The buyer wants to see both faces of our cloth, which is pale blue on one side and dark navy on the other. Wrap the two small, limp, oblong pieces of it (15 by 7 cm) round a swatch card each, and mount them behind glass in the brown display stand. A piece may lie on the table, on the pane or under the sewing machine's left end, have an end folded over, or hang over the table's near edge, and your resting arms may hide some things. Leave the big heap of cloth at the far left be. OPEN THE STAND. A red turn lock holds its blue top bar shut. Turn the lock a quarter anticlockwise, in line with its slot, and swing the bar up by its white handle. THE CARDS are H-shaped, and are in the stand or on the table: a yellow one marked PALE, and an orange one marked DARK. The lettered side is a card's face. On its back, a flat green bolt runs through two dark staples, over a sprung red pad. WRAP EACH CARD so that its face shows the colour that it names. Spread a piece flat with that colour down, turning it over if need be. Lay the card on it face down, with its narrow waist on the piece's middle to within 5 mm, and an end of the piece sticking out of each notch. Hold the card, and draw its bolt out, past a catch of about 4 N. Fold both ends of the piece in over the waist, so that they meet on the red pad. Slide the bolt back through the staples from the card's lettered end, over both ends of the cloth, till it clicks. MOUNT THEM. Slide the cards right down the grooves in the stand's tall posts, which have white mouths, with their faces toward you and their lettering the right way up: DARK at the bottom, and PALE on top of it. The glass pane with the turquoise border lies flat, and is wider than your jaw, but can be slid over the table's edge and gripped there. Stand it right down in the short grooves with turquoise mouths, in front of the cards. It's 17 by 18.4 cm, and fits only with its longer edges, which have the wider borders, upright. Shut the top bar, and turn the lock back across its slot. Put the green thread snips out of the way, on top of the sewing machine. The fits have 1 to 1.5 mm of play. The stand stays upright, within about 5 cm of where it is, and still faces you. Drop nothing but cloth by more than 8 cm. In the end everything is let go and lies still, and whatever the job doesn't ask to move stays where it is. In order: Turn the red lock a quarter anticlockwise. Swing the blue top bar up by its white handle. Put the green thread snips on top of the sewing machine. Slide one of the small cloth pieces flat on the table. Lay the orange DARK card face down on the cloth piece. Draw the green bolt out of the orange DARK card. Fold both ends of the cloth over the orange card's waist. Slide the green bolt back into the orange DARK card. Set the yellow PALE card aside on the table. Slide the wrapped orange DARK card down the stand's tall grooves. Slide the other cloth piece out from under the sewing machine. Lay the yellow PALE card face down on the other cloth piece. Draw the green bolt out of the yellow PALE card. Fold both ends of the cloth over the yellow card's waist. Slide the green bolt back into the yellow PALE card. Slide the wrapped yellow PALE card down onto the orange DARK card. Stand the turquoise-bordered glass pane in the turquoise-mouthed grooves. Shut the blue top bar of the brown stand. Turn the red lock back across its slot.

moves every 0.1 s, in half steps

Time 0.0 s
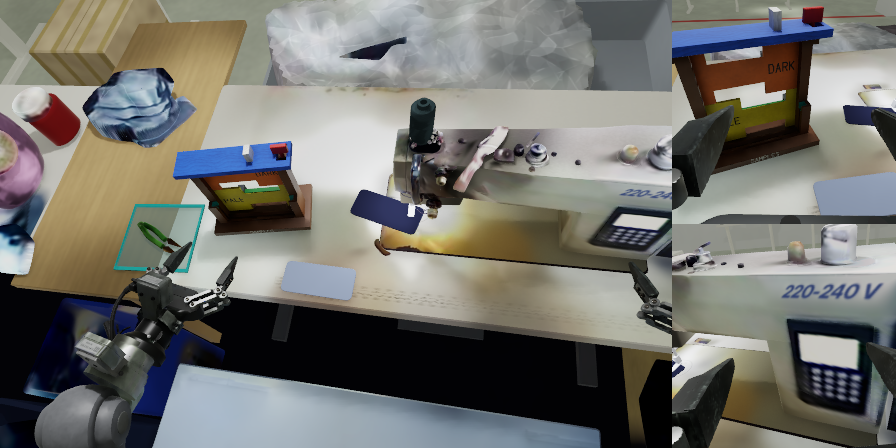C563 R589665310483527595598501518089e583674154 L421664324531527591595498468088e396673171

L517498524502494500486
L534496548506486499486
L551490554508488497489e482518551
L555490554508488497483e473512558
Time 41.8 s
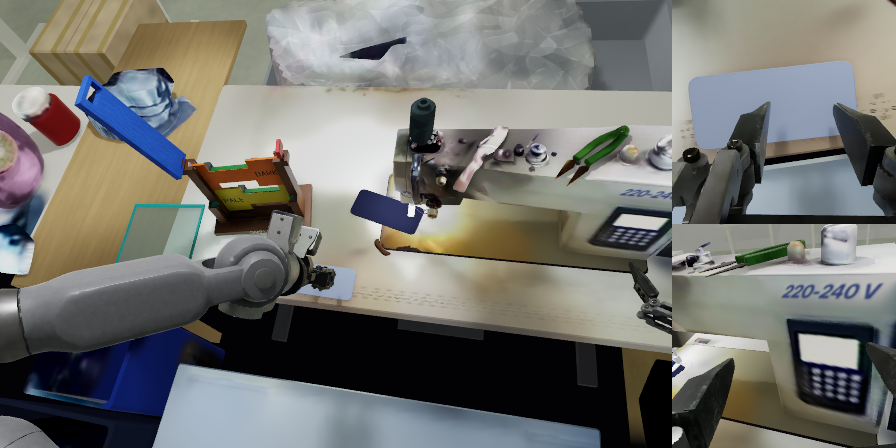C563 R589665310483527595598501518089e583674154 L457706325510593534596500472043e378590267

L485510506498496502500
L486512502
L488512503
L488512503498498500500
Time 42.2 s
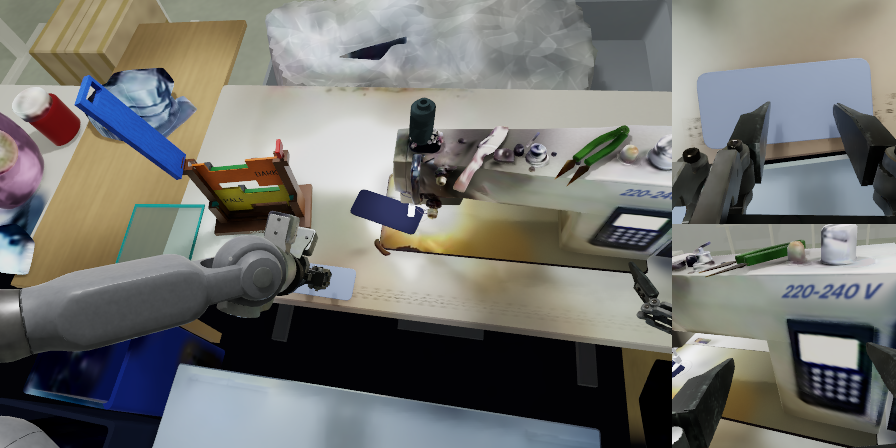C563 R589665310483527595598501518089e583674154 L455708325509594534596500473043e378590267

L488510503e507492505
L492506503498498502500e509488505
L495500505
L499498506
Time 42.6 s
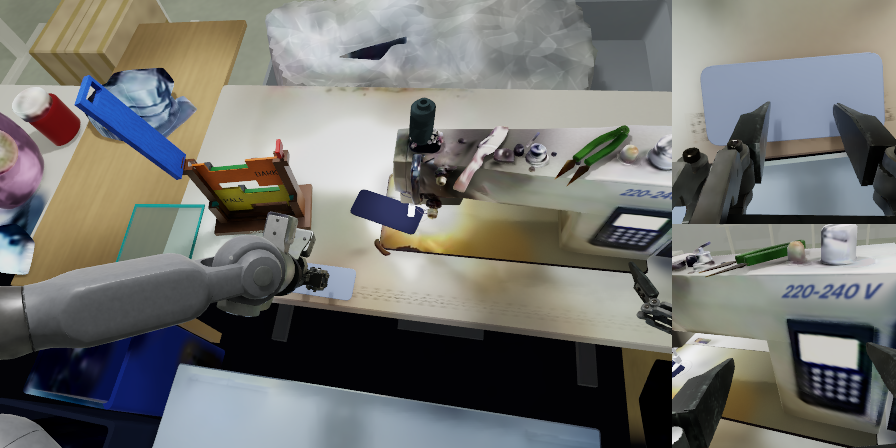C563 R589665310483527595598501518089e583674154 L453710325508594532597501474043e379589268

L501498506
L501496506
L500496504
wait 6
L498516502502498500500
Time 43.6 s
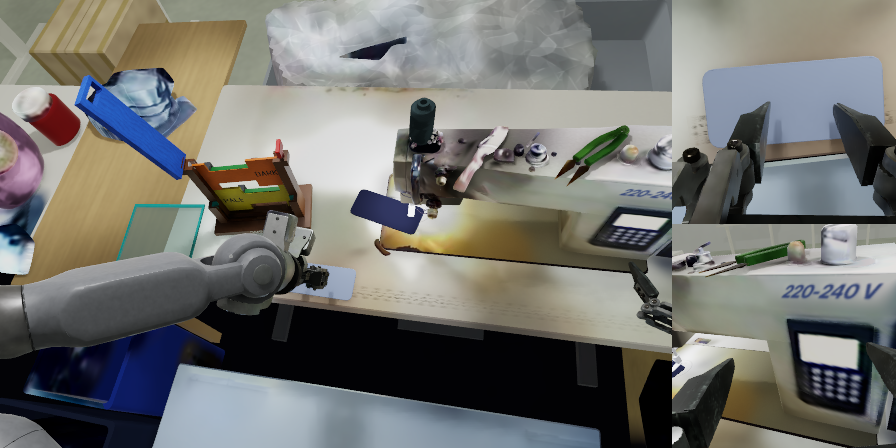C563 R589665310483527595598501518089e583674154 L453710326508594533597501474043e379589268

L499528504
L498536498
L498524496
L498520498
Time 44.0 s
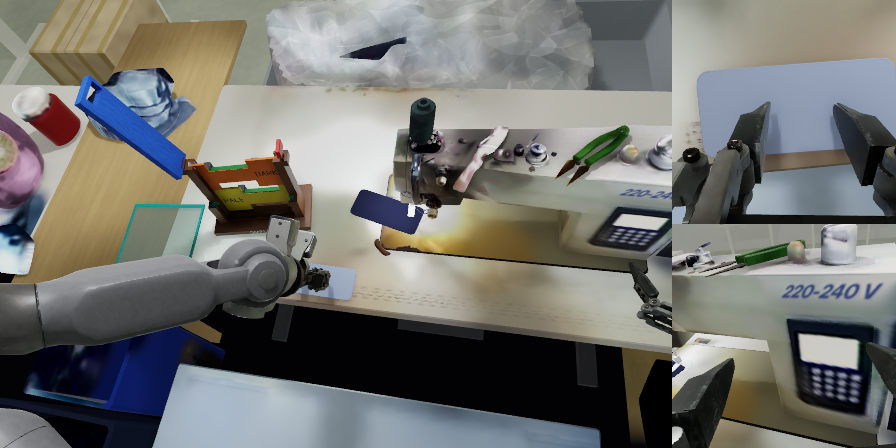C563 R589665310483527595598501518089e583674154 L453714327507594534597501475043e380592270

L498518500
L498520498
L498520498
L500520496500500498500
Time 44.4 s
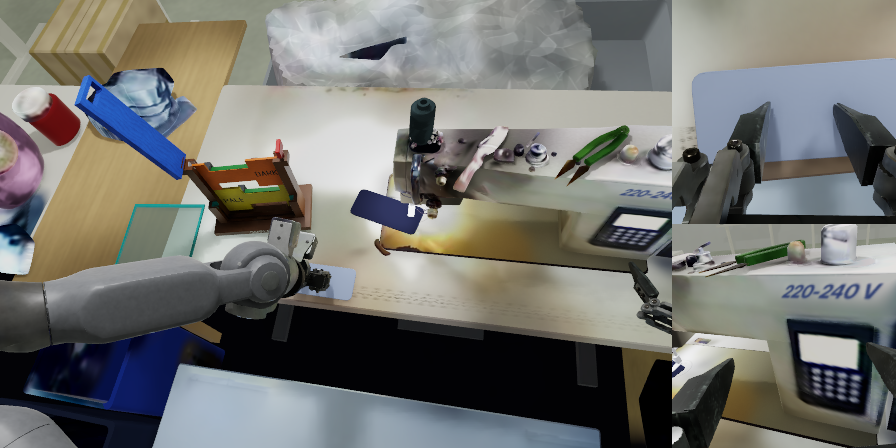C563 R589665310483527595598501518089e583674154 L453717327508594534597501475043e380593271

L498520496
L498516496
L498510496
L500506498
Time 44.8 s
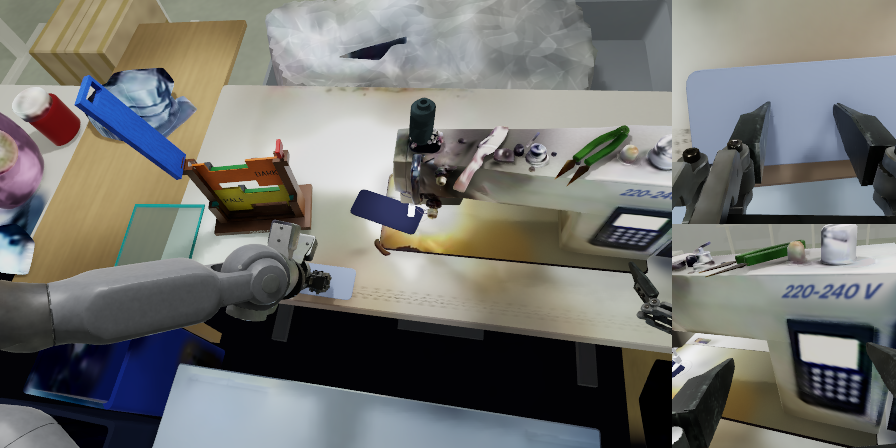C563 R589665310483527595598501518089e583674154 L453719327508594534597501475043e380594271

L500504496
L500504496
L500504496
L500504496
L500504496
L500504496
L510504501498514500500
L519504506498530500500
L521502507498536500500
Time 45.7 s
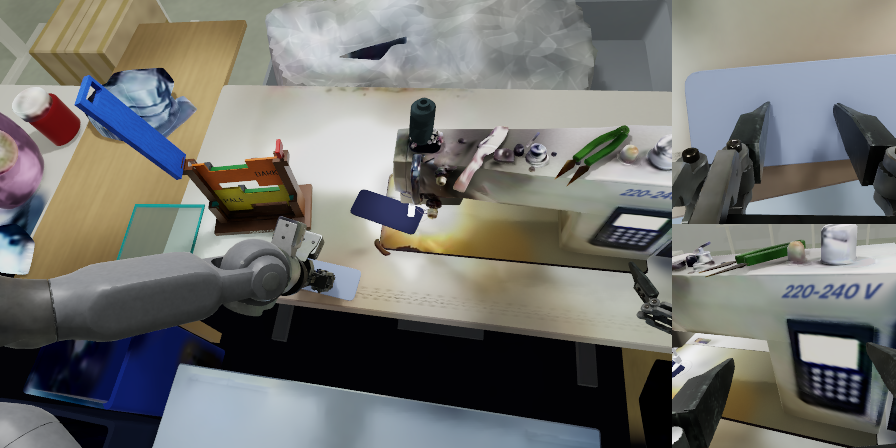C563 R589665310483527595598501518089e583674154 L456719329513594533592500462043e381593272

L517502508500536500500
L517502508500536502500
L515502508498536502500e528472519
L515502510498536502500e535466520
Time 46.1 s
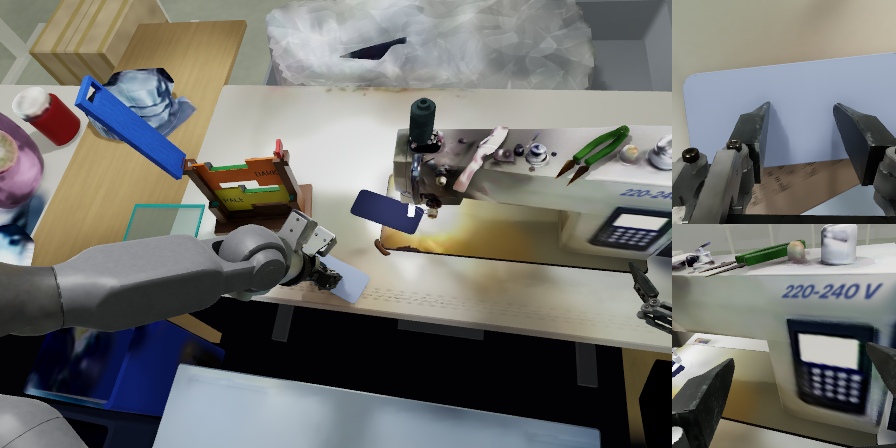C563 R589665310483527595598501518089e583674154 L461719331522594528578500438043e385590275

L507502511500534502500
L507502509500534502500
L509502507500536502500e532472518
L509502507500536502500e539470519
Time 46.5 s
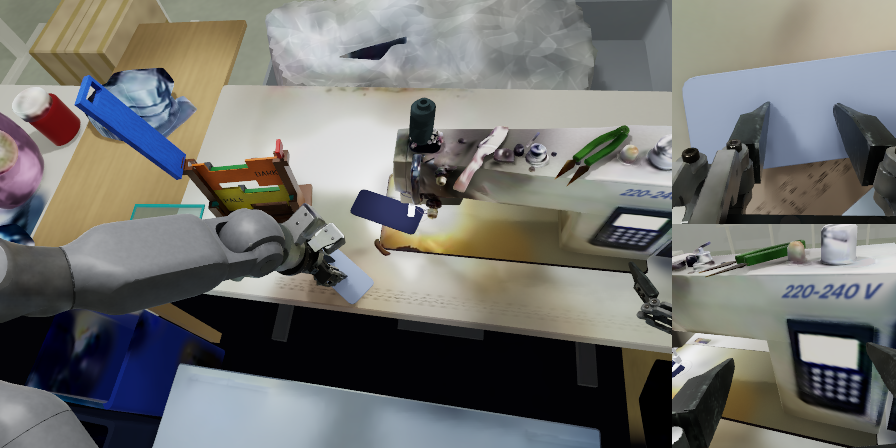C563 R589665310483527595598501518089e583674154 L464719332528593521559501419043e390586278

L503502508500536502500
L503502508500536502500
L503502508500536502500
L503502506500536502500
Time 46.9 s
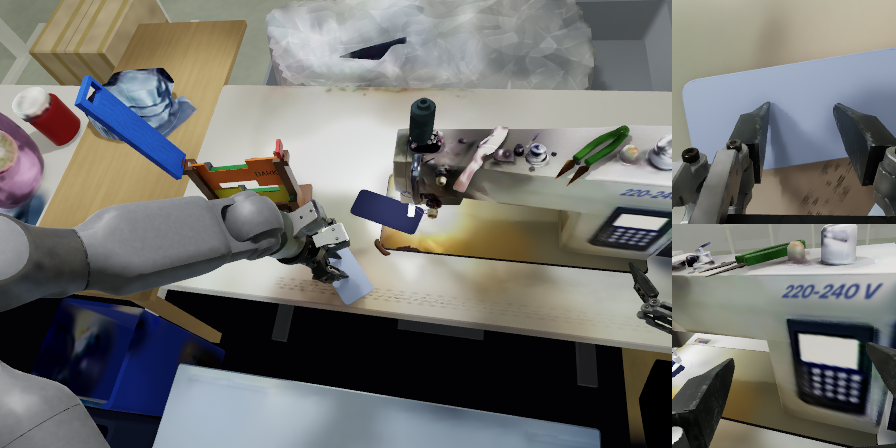C563 R589665310483527595598501518089e583674154 L467719333533594513535501406043e396583281

L501502506500534502500
L502502504500534500500
L502502504500536500500
L500502504500536502500
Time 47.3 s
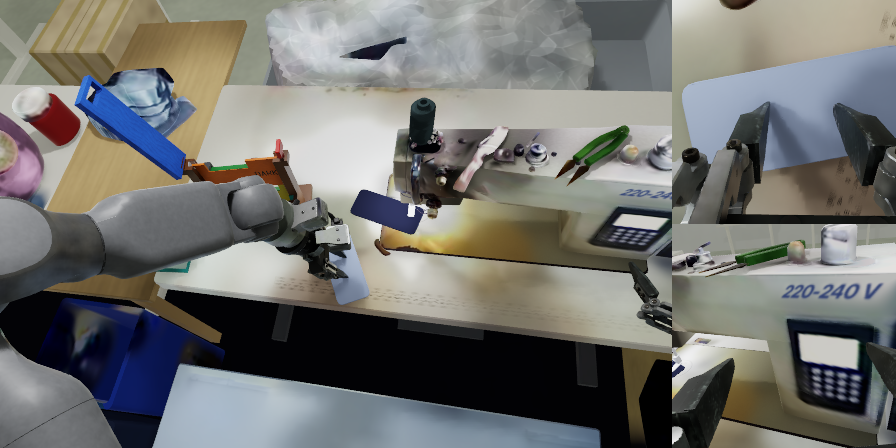C563 R589665310483527595598501518089e583674154 L468719334535594504509501400043e400583284

L502502504500536502500
L502502504500536500500
L502502504502536500500
L501504506502536502500
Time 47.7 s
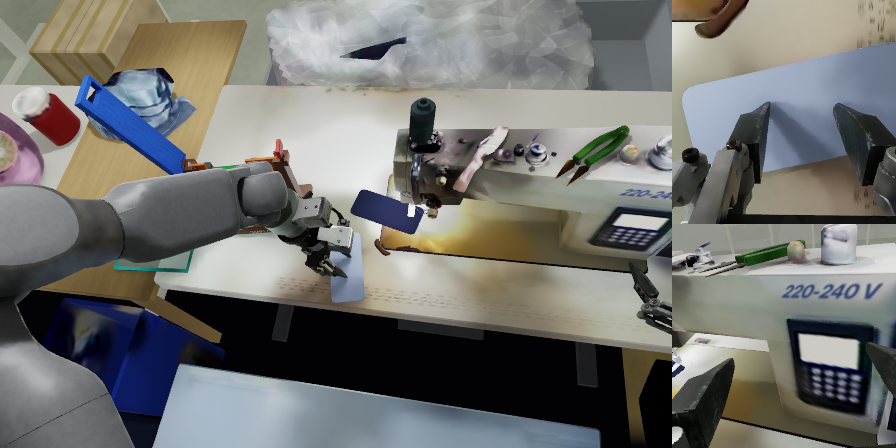C563 R589665310483527595598501518089e583674154 L469719334535594495482502402043e405583287

L502504504500536502500
L500502504500520502500
L499502504
hold
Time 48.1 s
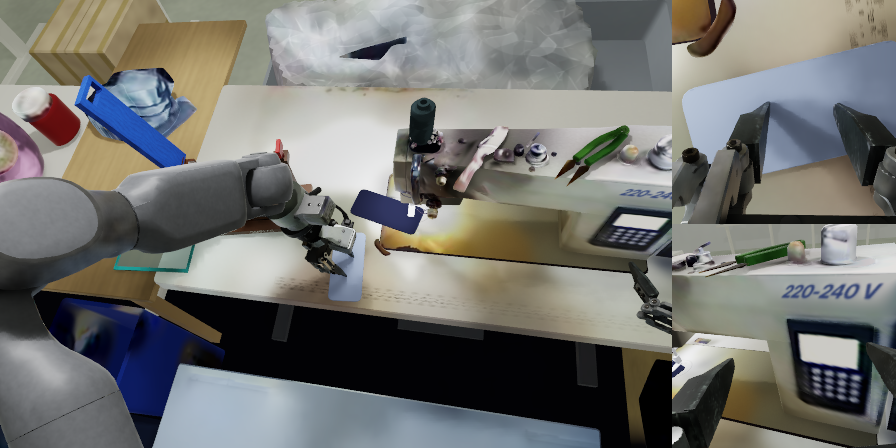C563 R589665310483527595598501518089e583674154 L470719334534594491470501405043e409583289

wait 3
R471508497496490497495 L498478500
R441518493491478493495 L498454500
R443516493491480495500e561450490 L502452502
R445518493491480495493e569440491 L496444499502498500500
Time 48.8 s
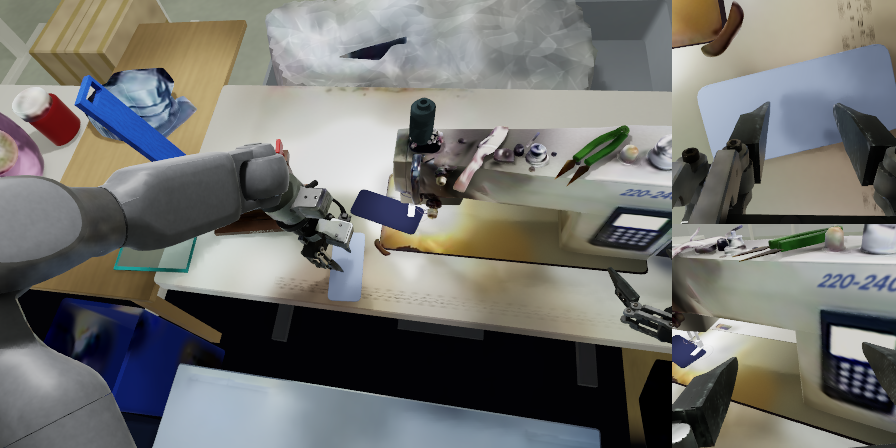C563 R582667310475531592596500527084e590669153 L469713334533594491470501405043e408580287

R434526490487476492494 L487434490500496502500
R442520491489478493495 L487438496
R447514492491480495492e560450511 L485440492500496502500
R445518493491480493494e568440516 L476436487501494506500
